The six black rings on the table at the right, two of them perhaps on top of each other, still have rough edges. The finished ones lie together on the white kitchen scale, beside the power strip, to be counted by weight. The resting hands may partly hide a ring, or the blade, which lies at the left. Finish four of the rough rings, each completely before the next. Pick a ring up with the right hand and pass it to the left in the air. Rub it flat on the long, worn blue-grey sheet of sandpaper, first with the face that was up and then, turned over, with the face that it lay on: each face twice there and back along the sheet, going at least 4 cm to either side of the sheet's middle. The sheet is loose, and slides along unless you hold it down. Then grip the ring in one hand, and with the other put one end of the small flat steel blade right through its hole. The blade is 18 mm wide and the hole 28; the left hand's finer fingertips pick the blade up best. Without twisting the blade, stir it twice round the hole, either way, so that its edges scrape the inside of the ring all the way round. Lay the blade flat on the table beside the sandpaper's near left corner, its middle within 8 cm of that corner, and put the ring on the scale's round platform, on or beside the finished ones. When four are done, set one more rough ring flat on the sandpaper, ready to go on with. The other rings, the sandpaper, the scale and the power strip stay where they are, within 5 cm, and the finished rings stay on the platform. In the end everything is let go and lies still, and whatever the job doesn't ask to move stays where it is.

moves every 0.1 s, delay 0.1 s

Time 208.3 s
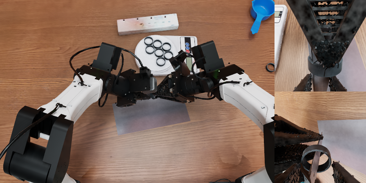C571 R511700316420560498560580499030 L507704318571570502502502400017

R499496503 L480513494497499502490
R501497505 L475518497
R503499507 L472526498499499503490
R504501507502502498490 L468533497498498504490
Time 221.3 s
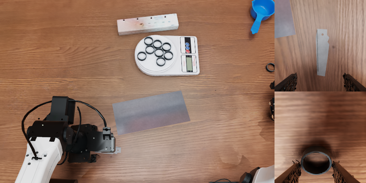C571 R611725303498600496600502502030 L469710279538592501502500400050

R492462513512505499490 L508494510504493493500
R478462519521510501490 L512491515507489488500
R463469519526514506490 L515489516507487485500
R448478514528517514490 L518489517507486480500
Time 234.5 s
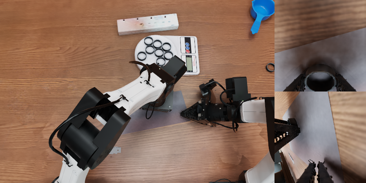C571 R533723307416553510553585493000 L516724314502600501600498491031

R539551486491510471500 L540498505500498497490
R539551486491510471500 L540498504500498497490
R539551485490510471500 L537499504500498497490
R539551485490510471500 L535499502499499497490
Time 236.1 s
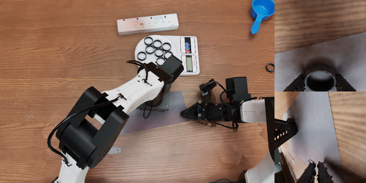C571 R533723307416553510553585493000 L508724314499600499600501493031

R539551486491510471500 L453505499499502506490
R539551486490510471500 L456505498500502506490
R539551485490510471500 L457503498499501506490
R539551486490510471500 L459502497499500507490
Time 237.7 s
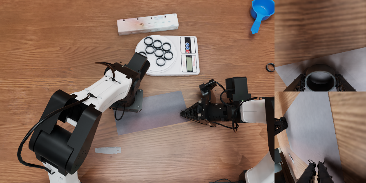C571 R533723307416553510553585493000 L489724314498600498600502491031

R539551486490510471500
R539551485490510471500
R539551486490510471500 L497500500
R539551486491510471500 L497500500
R539551486491510471500 L498500500
R539551486490510471500
R539551485490510471500
R539551486490510471500
R539551486491510471500
R539551486491510471500
R539551485490510471500
R539551485490510471500 L499491500
R539551486490510471500 L499482500501499499490
R537548486491510472500 L502472502504499493490
R535545487492509474500 L508461509509500485490
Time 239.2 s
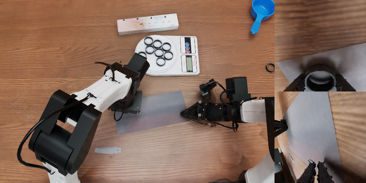C571 R533723307416553510553585493000 L488723312496600495600503491031

R529536488493508479500 L513458514514501475490
R523528489494506484500 L516463512515504468490
R514516492496504490500 L518469508516508464490
R506504494498502497500 L520470505516512463490
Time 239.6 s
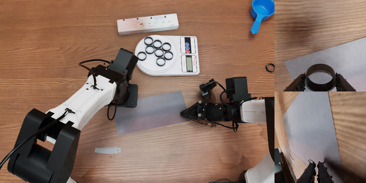C571 R533723307416553510552585493000 L490714317517598511598483492031

R503494495499501499500 L522469504518516464490
R500484496500501502500 L524467503520518465490
R500473499 L524466501522520466490
R499463502503501502500 L524465500523521467490
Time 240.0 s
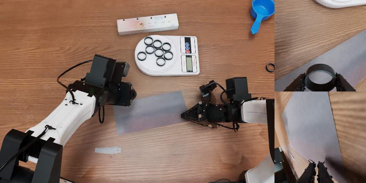C571 R533721305416554508553584490000 L494708321554579529584453473031

R496459509505504506514 L523464500525523470490
R493459517508507510509 L522464498526524472490
R487458520505508518515 L520465497527525474490
R483458516500508524509 L519469495527526476490
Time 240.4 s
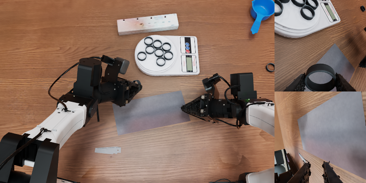C571 R532709313414547519548588500013 L500698326578550538562446443031

R479458511494503529520 L517475493526526479490
R476457507488497532515 L516477492527527482490
R475462506481489529523 L515477491528527484490
R476467503475482525516 L514478492529527486490
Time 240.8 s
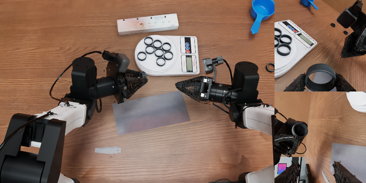C571 R525693323404516524520597515041 L505691329593521531537460416031

R477468506478480518518 L512478493528526489490
R480470507479480511511 L511476497529525491490
R481481500480484505507 L508475499528521493490
R481487498485488503500 L506480499523518496490
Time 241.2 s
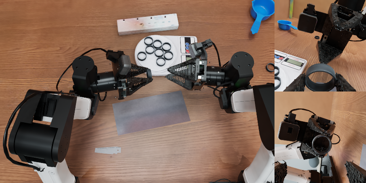C571 R518684328400502507503600509059 L508687329598505517517482403031

R481494495489493501500 L503487497514513498490
R481499497490497500500 L502489498512510499490
R484499498494499500500 L500491498509507499490
R486496501 L500492499507506499490
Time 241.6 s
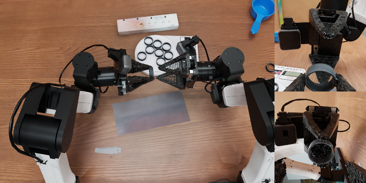C571 R510682326400501496501600499061 L510685328600501507507493400031

R492497503 L500492500506505499490
R496498504498503500500 L500492501505504499490
R499498504 L499494500504503500490
R500497504 L499497500
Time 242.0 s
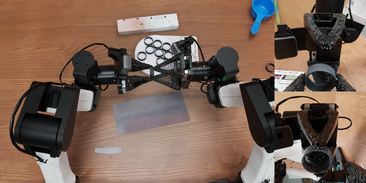C571 R508682326400501496501600498061 L510683328600500504504497400031

R500496503 L499498500
R500496502 L499496501
R500497502 L499497501
R500497501 L500497501
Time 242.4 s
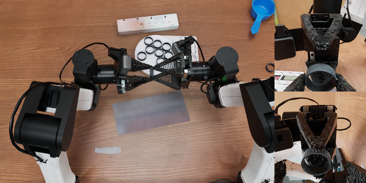C571 R508682327400501498501600497061 L510683328600501502502498400031

R500497500 L500498500
R500497500 L500498500
R500497499 L500498500
R500497499 L500498500
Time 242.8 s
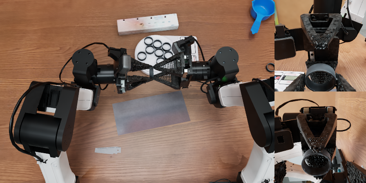C571 R508682327400501498501600497061 L509683328600501502502498400031

R500497499 L500498500
R500497499 L500497500
R500497499 L500497500
R500498499 L500497500
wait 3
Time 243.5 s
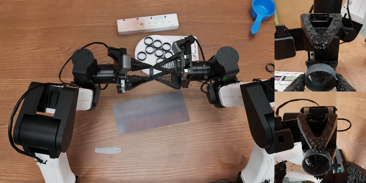C571 R508681327400500498500600498061 L509683328600501502502498400031

hold
R500500500500500500460
R500500500500500500460
R500500500500500500460
R500500500501499500470
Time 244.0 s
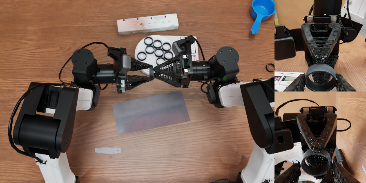C571 R508681327400500498501600497031 L509682328600501502502498400031

R500500500500500500470
R500500500500500500470
L500501500500500500521
L500501500500500500521
L500501500500500500517
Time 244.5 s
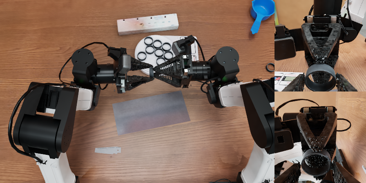C571 R508681327400500498501600497031 L509682328600501502502498400050

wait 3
R506501500 L493502499499499500500
R512501500 L485502498498499500500
R516508498499506498490 L482508493489496500500
R518517496497512495490 L484513485481494500500
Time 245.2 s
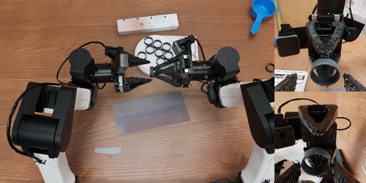C571 R509681327400500499500600498031 L507683329600501505505498400050

R516524493500517488490 L488519478472492500490
R513526496505520483490 L489521479467488501490
R511524499514518476490 L489523480463486501490
R510526502516515471490 L488523481464484502494
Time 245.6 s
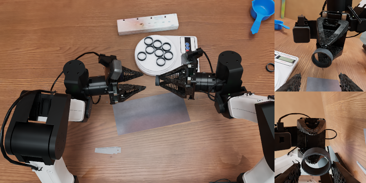C571 R514689323403518515515597481031 L502689322599506515516466407038

R509527502517509467490 L488524482463483502491
R509526504517504466490 L488525482464482502494
R509521509518499466490 L487525482464482502491
R508516511518496466490 L487527481463481502494
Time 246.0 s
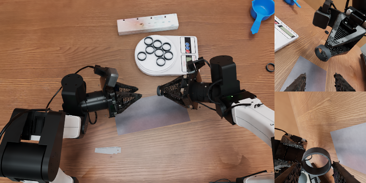C571 R516698319414547520544588481031 L499695316595515526530439427028

R508515511516492466490 L486527481464480503491
R509515509513490467490 L487527481464480503494
R509515510512488468490 L487528480465480504491
R509519509509486468490 L487529480465479504493
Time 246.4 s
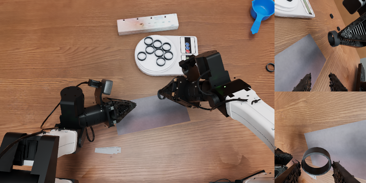C571 R517702318435574517575566495031 L494704309587534536545417467015

R509524507506484468490 L488529478466479505493
R510525505505483468490 L488530477466478505500
R510524505504481469490 L490529478469480505500
R510522505503480470490 L490530480472481505500
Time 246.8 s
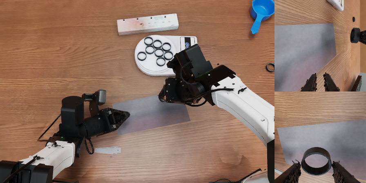C571 R519707316460591509591539511031 L490711302576552539554416507007

R510523506501479472490 L492531484478486504494
R510524505500478473490 L494532486484489503494
R509525505500480475490 L497533488488494502500
R508525504500481478490 L499534486490497501500
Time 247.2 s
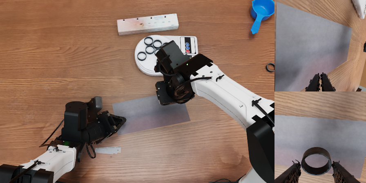C571 R521712316484599501594514530031 L488718301569559541554420525000

R508525504499486483490 L495534483489497504500
R507525503499490487490 L491533477487496507500
R506526502499494491490 L484534474486493511500
R505526501499496494490 L478537472485492514500
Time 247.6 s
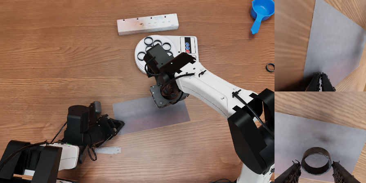C571 R522717316496600501591503540031 L486724300566563540556423530000

R504526501498497496490 L476539470484491515500
R506528497497498496490 L473542468484490516500
R508526494496499495490 L474542468484490516500
R509522492495499495490 L474541469484491516500
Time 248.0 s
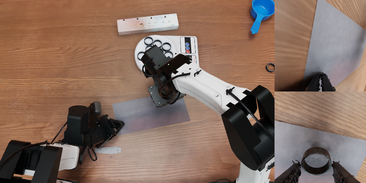C571 R521720318497600503591502542031 L486724300566563541555423531000

R509519492495499495490 L474541470484491516500
R508518492496499496490 L475540469484491516500
R508518493496499496490 L475541469483492516500
R508518492496499496490 L475541469484492516500
R507514494496499496490 L475541468483492516500
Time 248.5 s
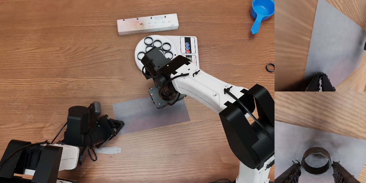C571 R522723317499600501590501543031 L486724300566563541555423531000

R504508497498500498490 L475540469484492516500
R502503499 L475540469484492516500
R502503499 L475541468483492516500
R502503499 L475541468483492516500
R502503499 L475541468483492516500
R502503499 L475541468483492516500
R487503495499500502490 L475541468483492516500
R473502490498500506490 L475541468483492516500
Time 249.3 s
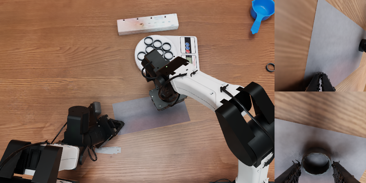C571 R522724317500600500590500543031 L486724300566563541555423531000

R473501491498500506490 L475541468483492516500
R465499489497501507490 L475541468483492516500
R455497486496501508490 L475541468483492516500
R448496484495500508490 L475541469483492516500
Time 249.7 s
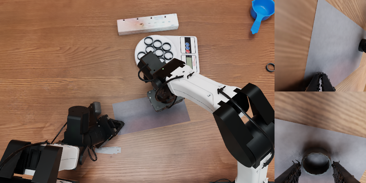C571 R520724316503600502590497544031 L486724300566563541555423531000

R449496484495501508490 L475541468483492516500
R453495486496502507490 L475541468483492516500
R454495487496503507490 L475541468483492516500
R455494487496503506490 L475541469483492516500
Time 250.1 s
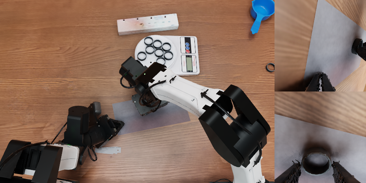C571 R507724313501600501589499546031 L486724300566563541555423531000

R455494487497504506490 L475541468483492516500
R455494488497504506490 L475541468483492516500
R456494488497503506490 L475541468483492516500
R460494490498503505490 L475541468483492516500
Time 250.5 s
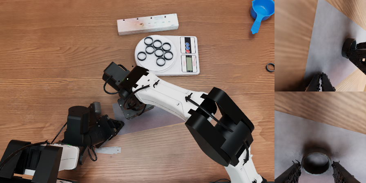C571 R497724310500600501589500546031 L486724300566563541555423531000

R463494491498503505490 L475541469484492516500
R487495497499503501490 L475541469484492516500
R510496502499503496490 L475541468483492516500
R527497507500503493490 L475540469484492516500
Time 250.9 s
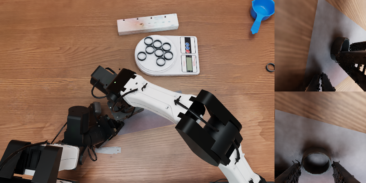C571 R491724309500600501589500546031 L486724300566563541555423531000

R526498506501503493490 L475540469484492516500
R538498509501502494490 L475541468483492516500
R551498513501502494490 L475541468483492516500
R549497513501502494490 L475541469483492516500
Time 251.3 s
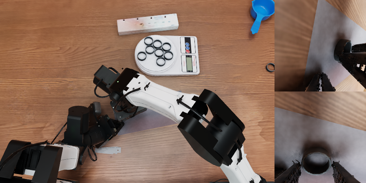C571 R497724309502600499589499545030 L486724300566563541555423531000

R549497515501502495490 L475541468483492516500
R549498515502501496490 L475541468484492516500
R546499514502501495490 L475541469484492516500
R549499514502501495490 L475541468483492516500
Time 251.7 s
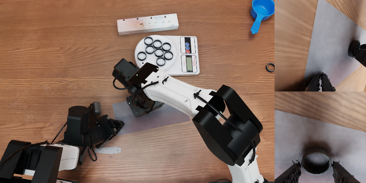C571 R509724312502600498590499544030 L486724300566563541555423531000

R551500514503500495490 L475541469484492516500
R549499513502501495490 L475541469484492516500
R552499513502501494490 L475541469484492516500
R553501514502500494490 L475540469484492516500
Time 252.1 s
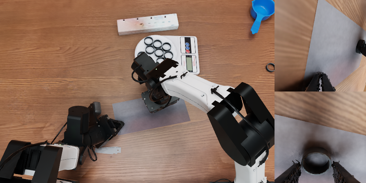C571 R519724315501600499590500544030 L486724300566563541555423531000

R549501512502501494490 L475539469484492516500
R522498504501500498490 L475540469484492516500
R496496496500500502490 L475541469484492516500
R478494492499501506490 L475541468483492516500
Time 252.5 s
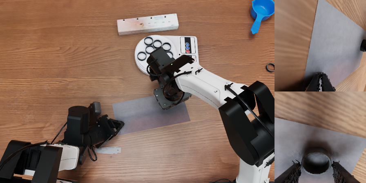C571 R526724317501600499590500544030 L486724300566563541555423531000

R478494493499501507490 L475540469484492516500
R470493491499501507490 L475541469484492516500
R460492488498501507490 L475541468483492516500
R451491487498501508490 L475541469484492516500
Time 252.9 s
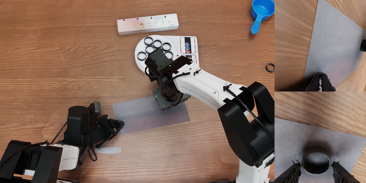C571 R524724316502600500589498545030 L486724300566563541555423531000

R451491489498502508490 L475541469484492516500
R457492493499504506490 L475541469484492516500
R458494494499504506490 L475540469484492516500
R457494494499504505490 L475539469484492516500
